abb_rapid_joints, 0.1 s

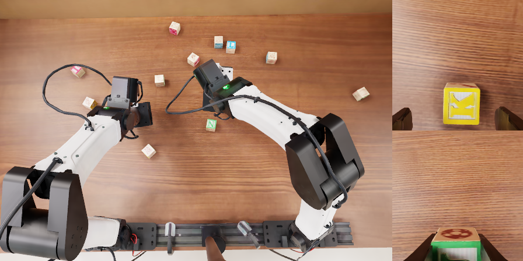R joints 33 115 79 -34 15 35, 397 -40 48, 41 -4 -91, -8 -100 1, 29. L joints -8 93 50 -23 -7 -14, 353 220 49, 42 4 -91, 11 -99 0, 64. Camera 64 30 787, 30 1 -95, -1 -100 -1
T_ROB_R: MoveAbsJ [33.3,115.3,79.0,-34.2,15.3,34.5], vmax, fine, tool0;
T_ROB_R: g_MoveTo 29.3;
T_ROB_L: MoveAbsJ [-7.9,92.9,50.1,-22.8,-6.6,-13.5], vmax, fine, tool0;
T_ROB_L: g_MoveTo 64.0;

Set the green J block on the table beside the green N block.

T_ROB_R: MoveAbsJ [32.1,118.5,78.9,-31.3,14.7,33.8], vmax, fine, tool0;
T_ROB_R: g_MoveTo 14.0;
T_ROB_L: MoveAbsJ [-7.6,97.7,48.9,-18.0,-5.9,-12.4], vmax, fine, tool0;
